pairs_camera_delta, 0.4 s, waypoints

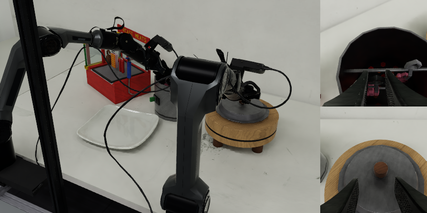R 239 -36 1135, 33 14 93, 91 22 -35, 44. L 25 -128 1332, 69 37 63, 44 48 -76, 21. Camera 711, 0 -87 -50

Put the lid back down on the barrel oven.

R: position x=+12 y=+7 z=+11 rotation rx=+0.5 ry=+0.7 rz=-0.1 grip=+1 | L: position x=+0 y=+0 z=+0 rotation rx=+0.0 ry=+0.0 rz=-0.4 grip=-21
